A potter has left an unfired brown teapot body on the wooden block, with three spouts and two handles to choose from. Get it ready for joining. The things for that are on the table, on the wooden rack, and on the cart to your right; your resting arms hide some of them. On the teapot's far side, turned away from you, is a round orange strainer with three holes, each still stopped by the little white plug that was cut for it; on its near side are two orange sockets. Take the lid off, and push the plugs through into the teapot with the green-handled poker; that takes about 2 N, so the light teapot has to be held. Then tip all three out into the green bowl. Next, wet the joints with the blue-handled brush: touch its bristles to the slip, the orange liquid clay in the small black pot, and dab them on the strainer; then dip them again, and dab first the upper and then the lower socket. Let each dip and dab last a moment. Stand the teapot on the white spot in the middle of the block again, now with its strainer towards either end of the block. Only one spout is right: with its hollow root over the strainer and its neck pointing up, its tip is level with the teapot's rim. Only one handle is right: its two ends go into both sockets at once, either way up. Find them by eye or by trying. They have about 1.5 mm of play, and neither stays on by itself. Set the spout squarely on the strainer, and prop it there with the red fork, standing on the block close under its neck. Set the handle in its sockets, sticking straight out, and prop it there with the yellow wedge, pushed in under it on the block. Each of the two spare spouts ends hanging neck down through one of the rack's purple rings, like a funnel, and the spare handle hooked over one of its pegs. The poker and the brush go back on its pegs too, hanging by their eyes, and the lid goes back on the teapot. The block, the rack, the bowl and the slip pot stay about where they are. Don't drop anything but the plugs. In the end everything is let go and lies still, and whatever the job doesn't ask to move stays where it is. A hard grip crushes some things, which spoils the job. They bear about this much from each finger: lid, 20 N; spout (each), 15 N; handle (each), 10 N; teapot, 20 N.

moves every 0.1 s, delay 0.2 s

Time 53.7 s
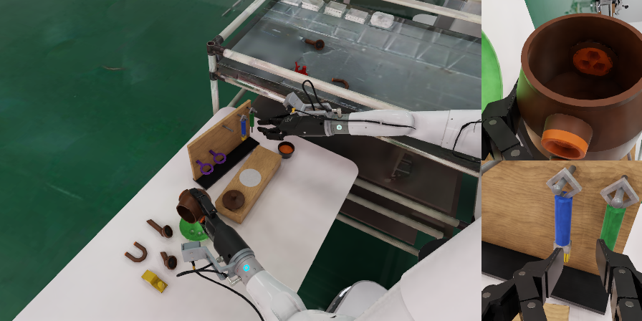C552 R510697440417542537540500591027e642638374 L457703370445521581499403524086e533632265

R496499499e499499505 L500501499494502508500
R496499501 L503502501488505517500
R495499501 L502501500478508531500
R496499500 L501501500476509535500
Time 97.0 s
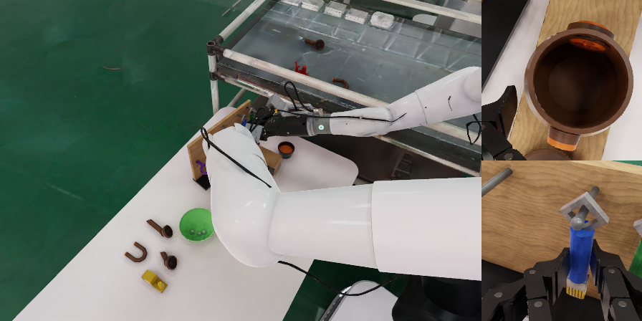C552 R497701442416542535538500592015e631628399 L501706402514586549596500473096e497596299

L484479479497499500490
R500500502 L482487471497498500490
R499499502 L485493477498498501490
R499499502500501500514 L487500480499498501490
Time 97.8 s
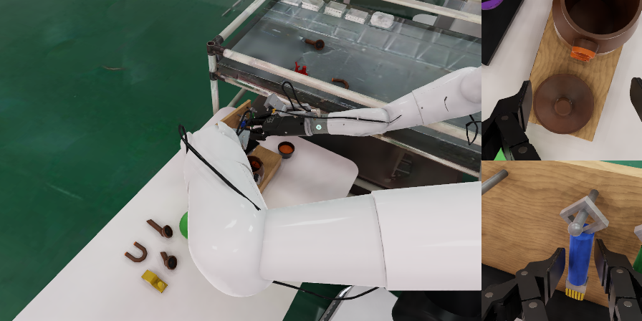C552 R496701443416542535538499592025e629628399 L492698387512589545597499477075e492588288

L493504488499499501490
L494503489499498500490
L495502492499499500490
L496502493499499501490
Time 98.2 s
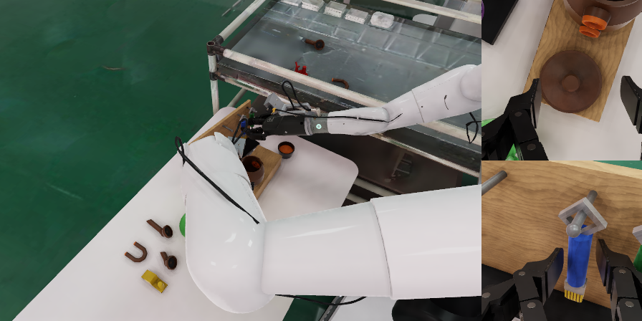C552 R496701443416542535538500592027e629627400 L488700381509589544598500479060e491589284

L496502493499499501490
L496502492499499501490
L495501492499499500490
L497501495499500500490
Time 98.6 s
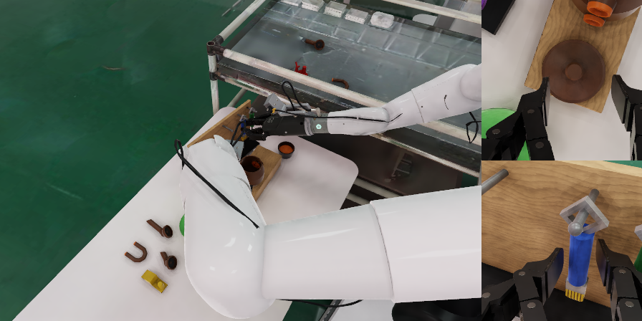C552 R496702443416542534538500593027e629627401 L487701379508590543598500481046e491588282

L498501497499500500490
L498499500500500500492
hold
hold
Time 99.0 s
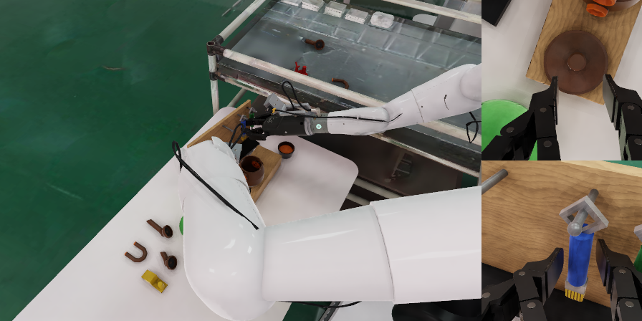C552 R496702443416542534538500593027e629627401 L486701377508590542598500481033e491588282

hold
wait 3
L500504501
L501507503
L502514506
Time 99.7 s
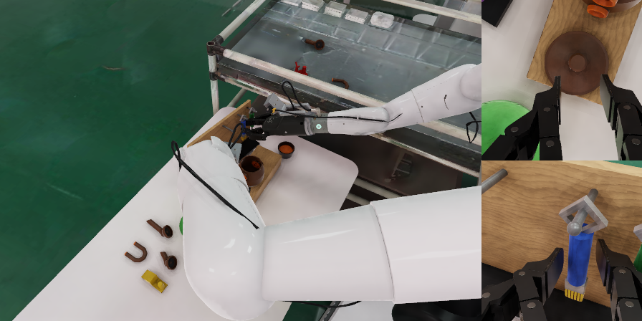C552 R496702443416542534538500593027e629627401 L486701377508590542598500481030e491588282

L502517508
L503513505
L503510505
L501510505
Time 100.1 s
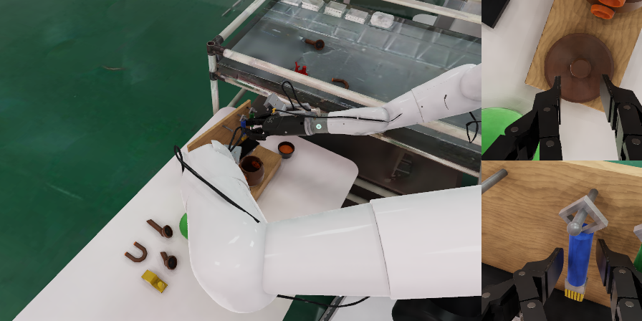C552 R496702443416542534538500593027e629627401 L486706379508590542598500481030e492591285

L502509505
L502507505
L501507504
L501507504
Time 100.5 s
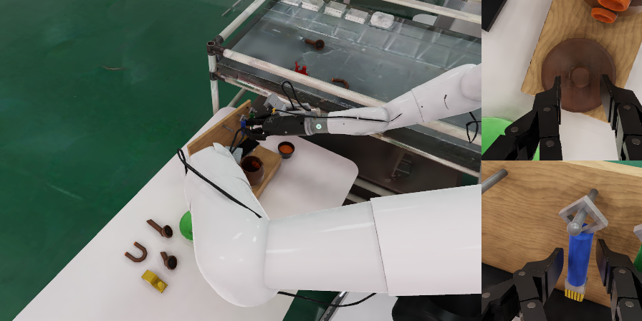C552 R496702443416542534538500593027e629627401 L487710380508590542598500481030e493593287

L502507504
L502506504
L502503502500500500495
L501501502500500500495
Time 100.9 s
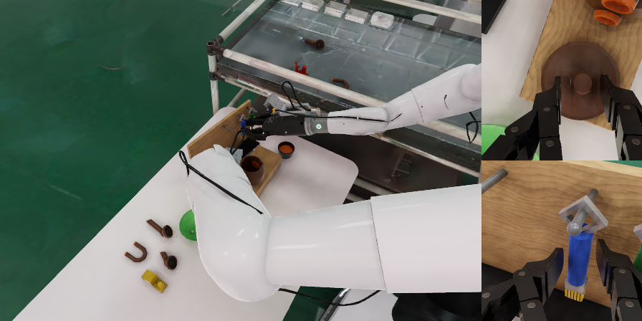C552 R496702443416542534538500593027e629627401 L487712381508590542598500481030e494595288

L501501501500500500490
L501500501500500500490
L501500500500500500490
L501500500500500501492
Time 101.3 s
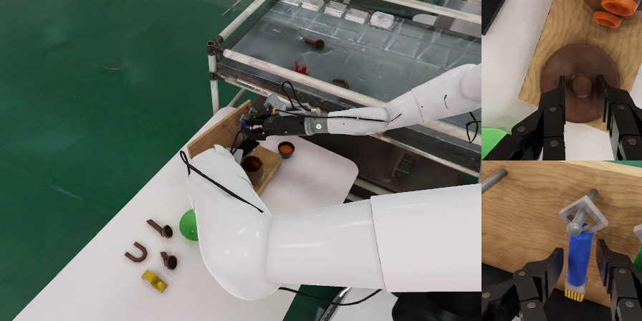C552 R496702443416542534538500593027e629627401 L487713382508590542598500481022e494595289

L500501500500500500494
L500501500500501500495
L500500500500499500495
L500500499500500500505
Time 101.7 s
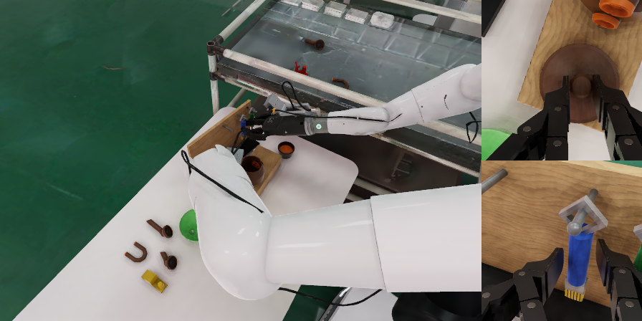C552 R496702443416542534538500593027e629627401 L487713382508590542598500481018e494595289

hold
hold
hold
hold
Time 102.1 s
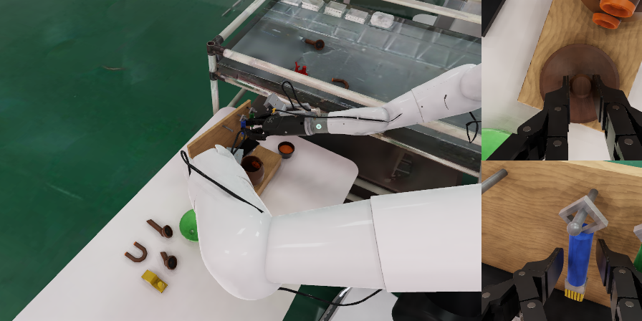C552 R496702443416542534538500593027e629627401 L487713382508590542598500481018e494595289

R504498498 L500496500
R508496496 L500492500
R515493493 L499483500
R519491492 L498478499501499500500
R518490491498499499500 L495474497502497499500
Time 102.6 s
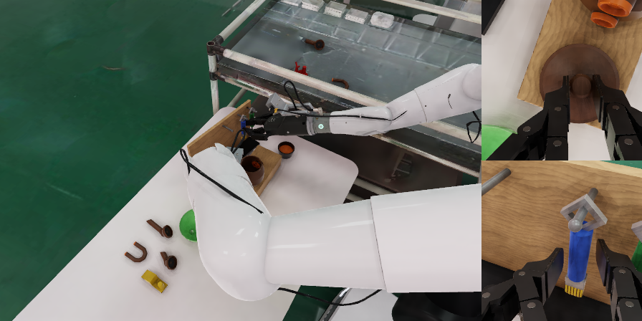C552 R498701442416542534538499593027e631627401 L487712382508590542598500481018e494594289

R514489489498496498500 L494473495502495498500
R510486490497495498500 L498468503503495497500
R508485492498494499500 L504464510503497497500
R506488494498495500500 L505469511503498498500
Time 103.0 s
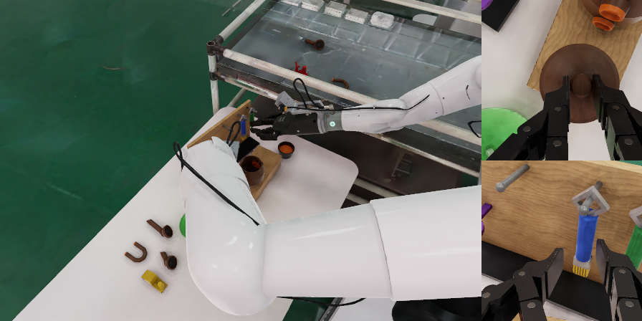C552 R504697438416544531535500594027e639624405 L486702380508590544599498486018e492590283

R507490494498494500500 L509476516502500499500
R506487493498493501500 L515480522500502500500
R507485495499493502500 L519477529500504500500
R509485495499493501500 L522486530500505501500
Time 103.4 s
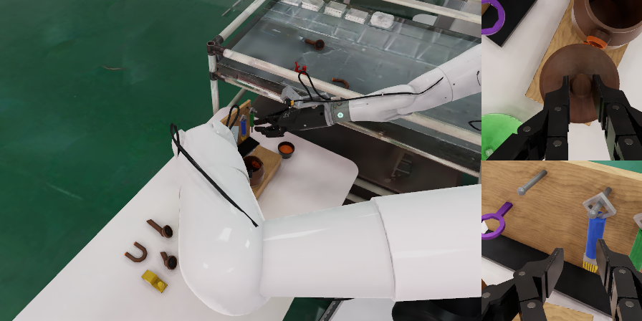C552 R507691435414545522527504596027e645618412 L488690385509588546599495490018e490584284

R511486494498492500500 L521496530499504502500
R508486497498493501500 L519500526498505503500
R514481499498492500500 L514505523498504503500
R519477498496491499500 L511512519497503504500
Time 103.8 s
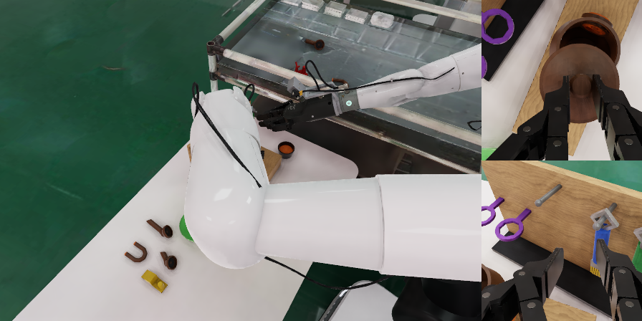C552 R510684433411544512517507598027e652614413 L497686396510589545599496485018e491582295

R514480503498494499500 L509510512498503503500
R514480507499496499500 L506505507
R518476506498495499500 L501505503499500501500
R520471512498495499500 L502505503
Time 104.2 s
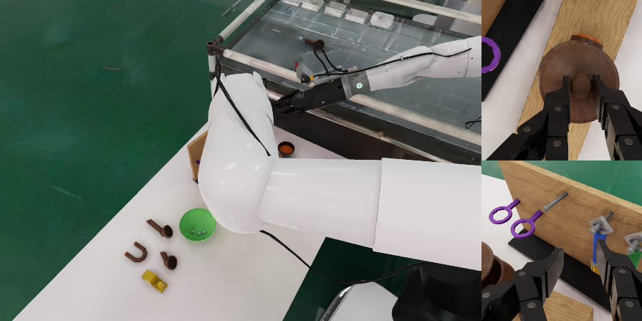C552 R515677434411545502508510599027e658610415 L501689402509590542598500481018e494582305

R521474517499497497500 L503502503
R522477520500499497500
R522477520500499497500
R514487511
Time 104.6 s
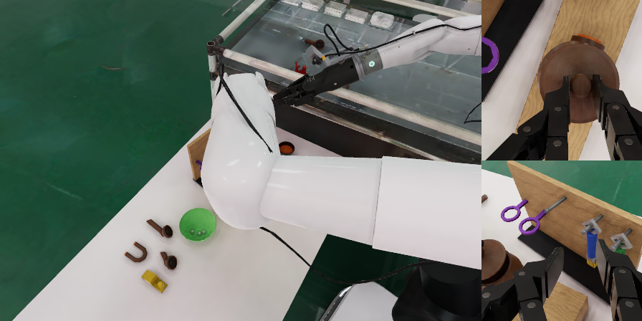C552 R522668437412547497503514599027e662602419 L501690403508591541598500481018e494583306

R514489516501501497500
R519489519500502495500
R522484526501502495500
R514490516501501497500
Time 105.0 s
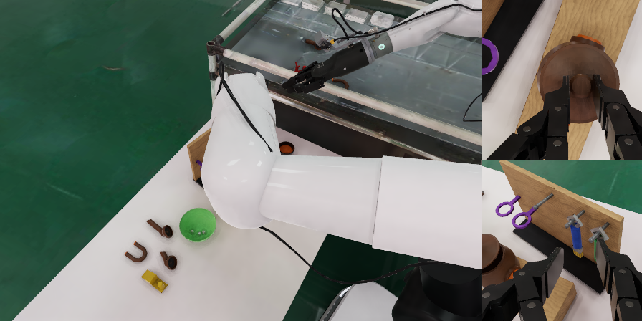C552 R530661445414551497505515599027e666593422 L501690403508591541598500481018e494583306

R514496518501503495500
R519498522500505493500
R521494530502505493500
R513496518502502496500
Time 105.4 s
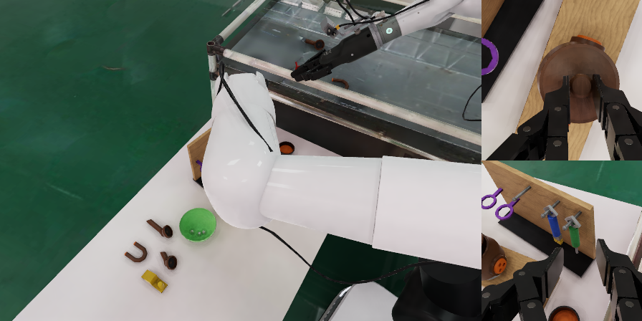C552 R536658452417556500510515598027e668587424 L501690403508591541598500481018e494583306

R513501519502504495500
R517506524501507493500
R519504531502507492500
R512502518501504495500
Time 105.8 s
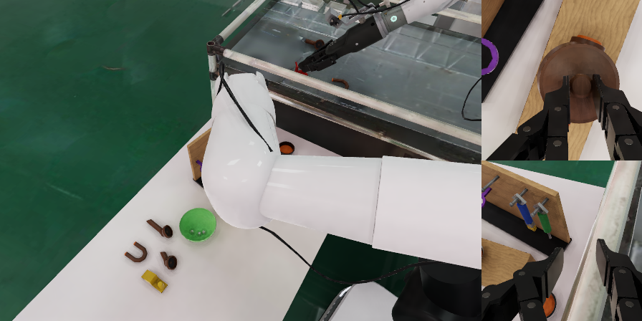C552 R544657463423563507520513597027e669581425 L501690403508591541598500481018e494583306

R511506518502504495500
R515513523502507493500
R516514528502508492500
R513515525503507493500
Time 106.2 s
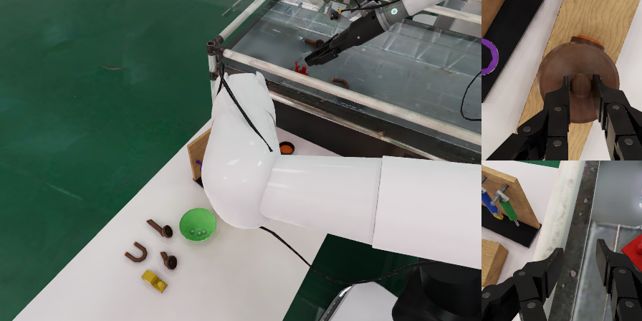C552 R550659472429569514528510595027e668578426 L501690403508591541598500481018e494583306

R511516523503507495500
R509515518503505496500
R504509510502503497500
R504508508501502497500
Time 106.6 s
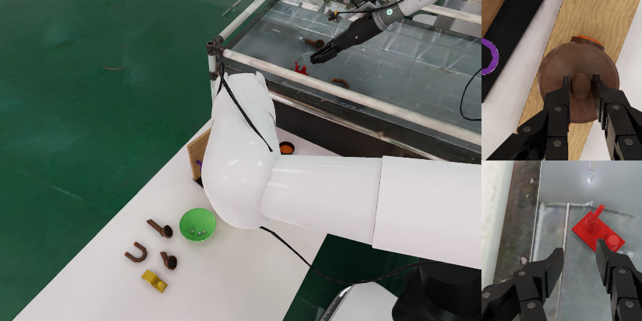C552 R557666484439575525542504591027e666578427 L501690403508591541598500481018e494583306

R503508508501501498500
R504509508501502498500
R503508506
R502507504501501498500
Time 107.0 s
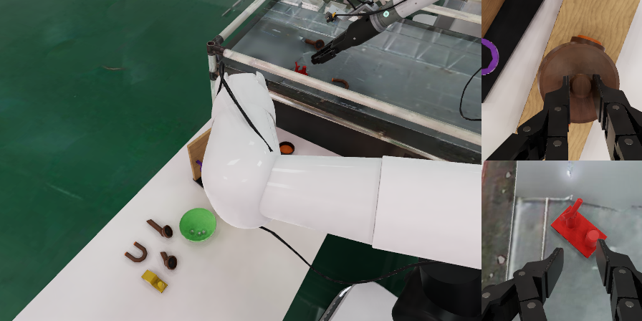C552 R559669488442576529546501589027e664579428 L501690403508591541598500481018e494583306

R502506503
R501505502
R501505503500501499500
R502506504
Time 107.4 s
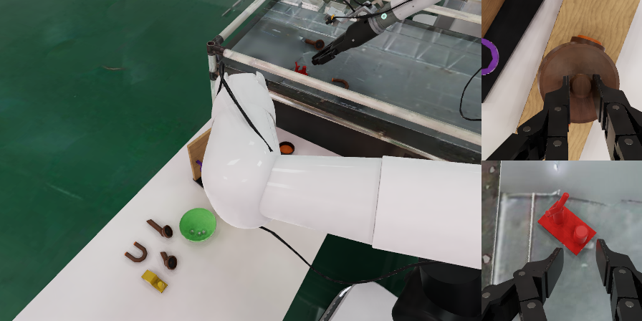C552 R560671490444577531547499588027e663579428 L501690403508591541598500481018e494583306

R500504501
hold
R499501498
hold
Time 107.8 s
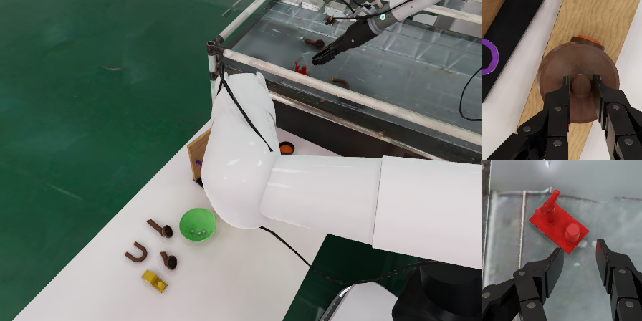C552 R561672492445577531549499587027e662580429 L501690403508591541598500481018e494583306

hold
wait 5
R498503501 L499502500
R497506503500501500500 L499504500
R494512505 L500507500500501500500
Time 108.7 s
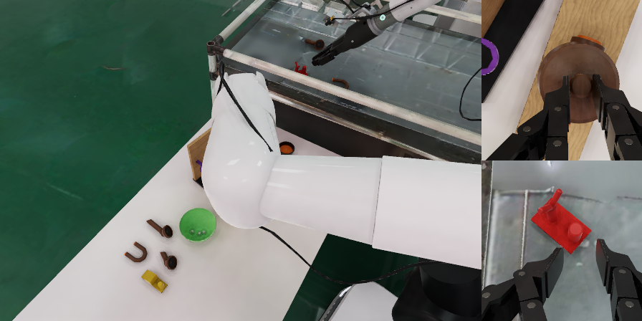C552 R561673492445577531548499588027e662580429 L501690403508591541598500481018e494583306

R492515506500502500500 L501508499
R494512504 L501506499
R494509503 L501505499
R495509504 L501504499
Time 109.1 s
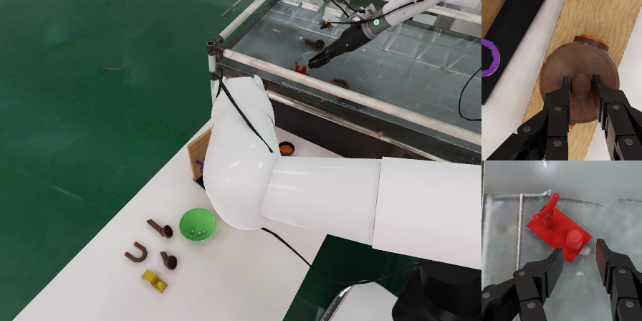C552 R558677493445577532550499587027e659583429 L500692403508591541598501480018e495584306

R494509503 L501504499
R495507502 L501503499
R497505502 L501503499
R497505502 L501503499
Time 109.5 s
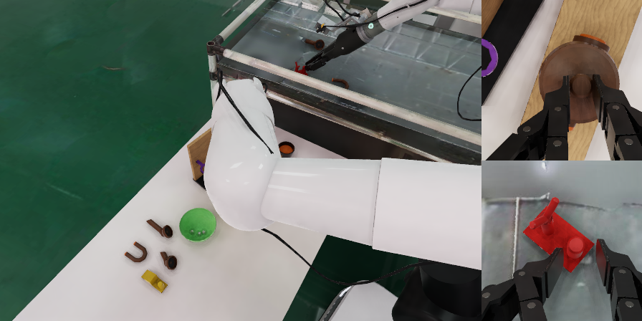C552 R556680495446577532550499587027e655585429 L500693403508591541598501480018e495585306

R497506502 L501504499
R496505502 L500504499
R498503501 L500504499
L500503499
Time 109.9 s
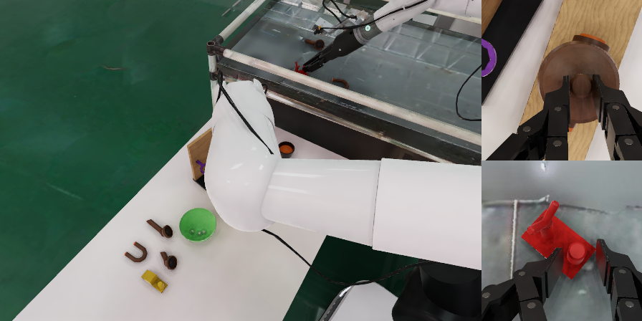C552 R555682495446577532550499587027e653586430 L501694403508591541598501480018e495585306

R500500501500500500495 L501503499
R500500501500500500495 L500502499
R500500501500501500490
R500500500500500500490
